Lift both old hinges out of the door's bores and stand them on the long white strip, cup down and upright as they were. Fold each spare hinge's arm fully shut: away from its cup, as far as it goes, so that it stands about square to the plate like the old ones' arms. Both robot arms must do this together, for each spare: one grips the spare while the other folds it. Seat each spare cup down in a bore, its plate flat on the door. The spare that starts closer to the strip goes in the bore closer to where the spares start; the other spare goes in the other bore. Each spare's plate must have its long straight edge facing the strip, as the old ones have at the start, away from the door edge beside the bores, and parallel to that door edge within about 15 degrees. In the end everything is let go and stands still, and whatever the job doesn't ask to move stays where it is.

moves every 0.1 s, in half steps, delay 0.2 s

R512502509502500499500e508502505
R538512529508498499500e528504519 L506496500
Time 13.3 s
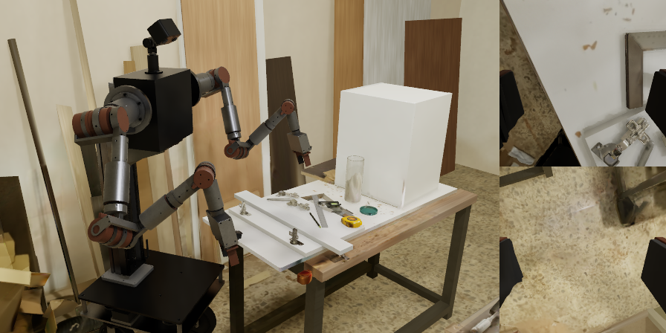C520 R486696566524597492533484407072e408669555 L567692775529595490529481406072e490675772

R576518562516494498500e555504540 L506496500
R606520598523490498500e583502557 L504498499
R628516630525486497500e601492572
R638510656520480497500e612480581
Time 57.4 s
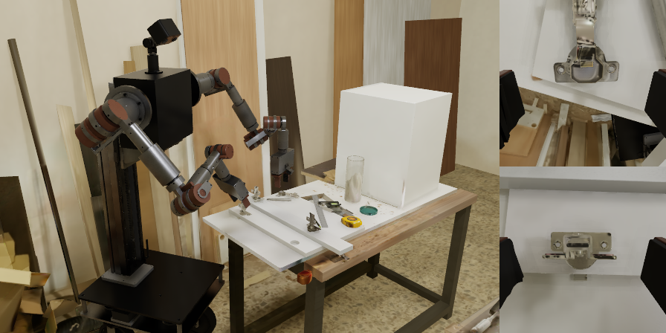C520 R492707697540586533564500423072e445665601 L538708750500600499447499415071e520666819

R501480502
R501492502
hold
hold
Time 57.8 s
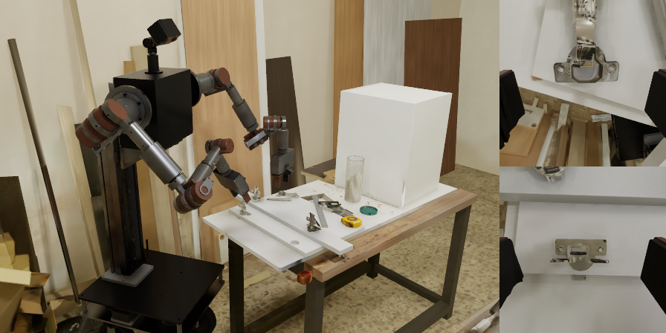C520 R493701698540586533564500423072e447663601 L538708750500600499447499415071e520666819

hold
L499512498500498500495
L499524498500498500495
L499528498500498500490
L499520498500498500490
L500520500500498500490
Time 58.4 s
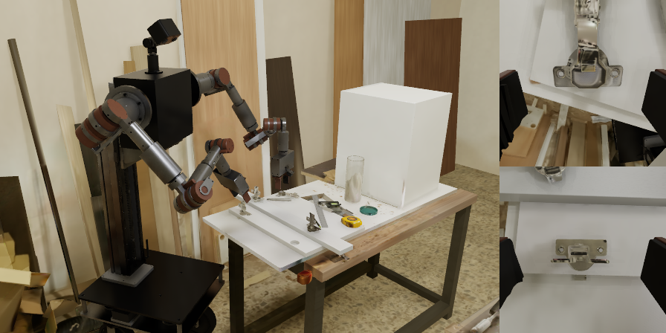C520 R493701698540586533564500423072e447663601 L538710750500600499448500414065e519667819

L500526500500500500490
L500522500501500502491
L500516500501500502494
L500514500
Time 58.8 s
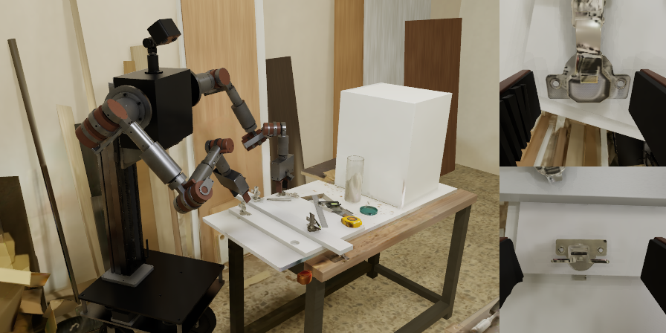C520 R493701698540586533564500423072e447663601 L538715750500600500449500414050e518668820

L498512501
L500506500
L501504502500500500495
L500502500500500500495
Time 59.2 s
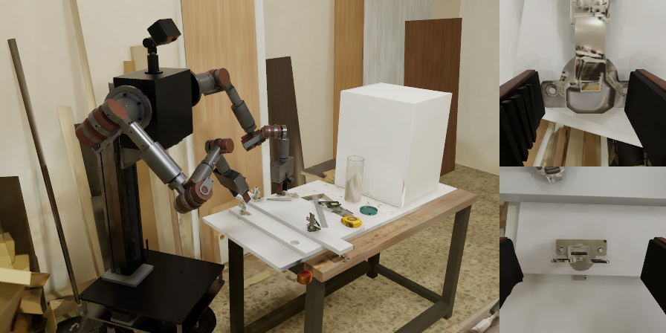C520 R493701698540586533564500423072e447663601 L538718750500600500449500414047e517669820

L500500500500500500490
L500500500500500500490
L500500500500500500490
L500500500500500500490
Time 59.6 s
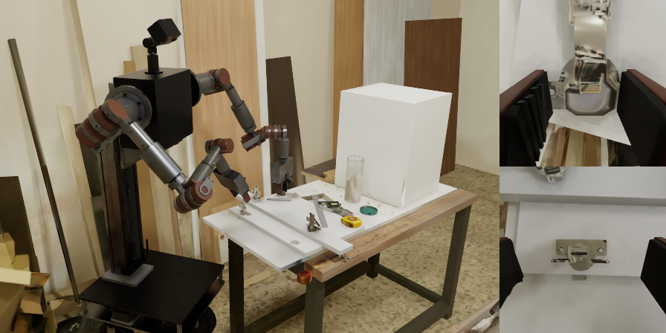C520 R493701698540586533564500423072e447663601 L538718750500600500449500414036e517669820

L500492500500500500490
L500484500500500500490
L500478500500500500495
L500474500500500500495
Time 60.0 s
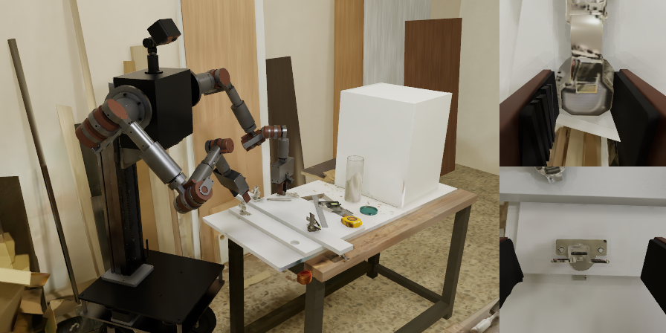C520 R493701698540586533564500423072e447663601 L538718750500600500449500414030e517669820

L502472499499500498495
L502472499499500498505
L499470498
L499470498
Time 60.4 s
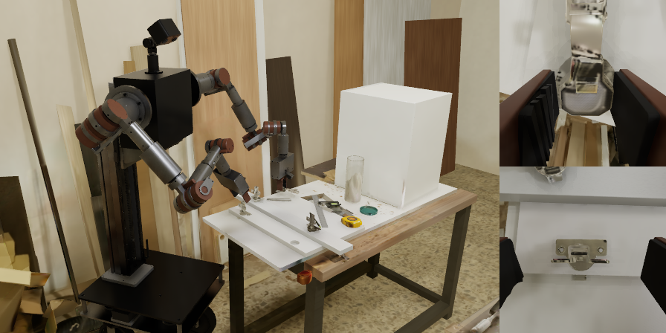C520 R493701698540586533564500423072e447663601 L538712750500600500448500414030e518667819

L502484499
L502496499
hold
hold
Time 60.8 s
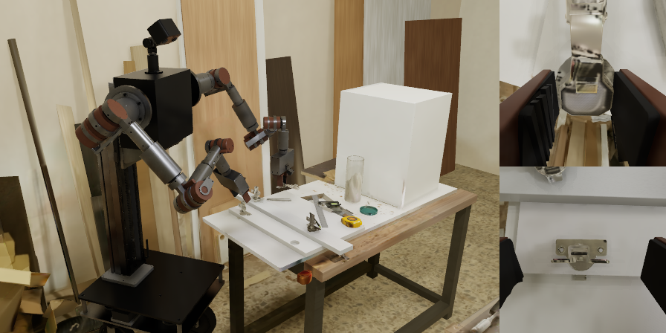C520 R493701698540586533564500423072e447663602 L538708750500600500448500414030e520666818

R509496497500504500500e501498502
R533486490503516503500e505496509
R563474479507532508500e510492516
R590464465510546511500e516488522
R605454455516558515500e520482527
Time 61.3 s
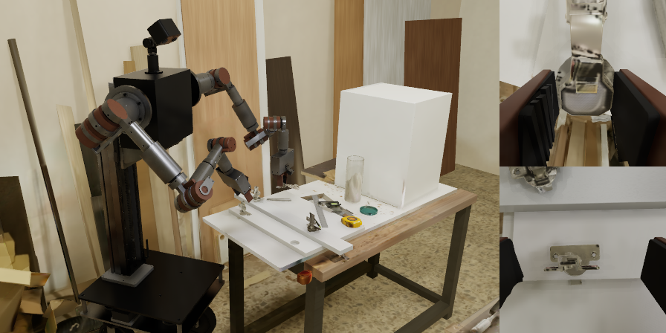C520 R495700697540586532560502420072e448662602 L538708750500600500448500414030e520666818

R610448445520566520500e524478530
R606446436525574527500e526474535
R596446431531578531500e526472537
R579448431533578537500e528468537
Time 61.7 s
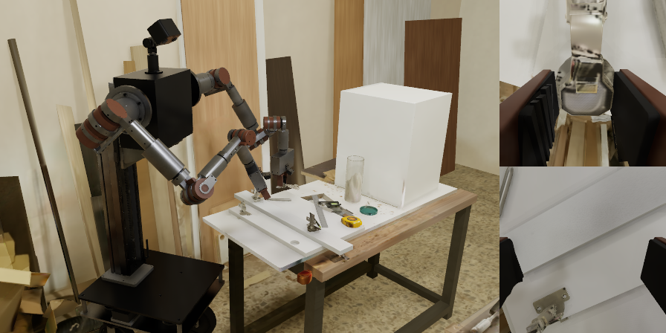C520 R519690685541588523513520403072e452658609 L538708750500600500448500414030e520666818

R562454435537578542500e528464537
R543458448537574544500e528462535
R525464459539568548500e525462533
R509466473539560550500e524462532
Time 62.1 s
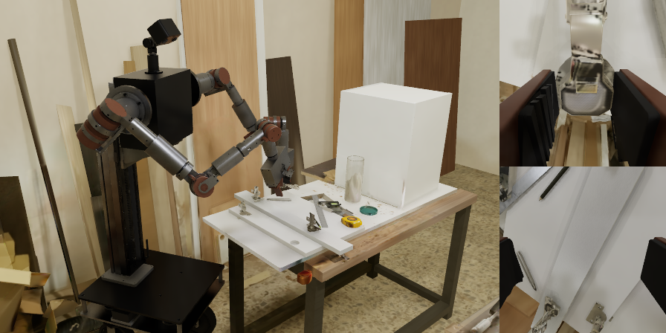C520 R535680671528593526450537422072e458651616 L538708750500600500448500414030e520666818

R498470488537552548500e521464529
R491470499533544545500e519466523
R487472505530534542500e518468519
R488476509524526536500e514472516
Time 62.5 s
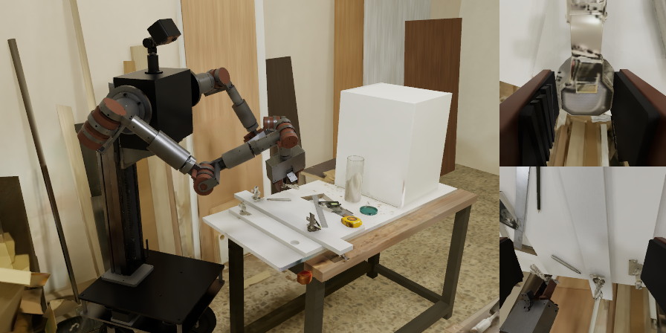C520 R536673666508590543411526462072e463644622 L538708750500600500448500414030e520666818

R490480508518518525500e510480511
R494488506511508513500e505490507
R497496503504502505500e501496502
hold
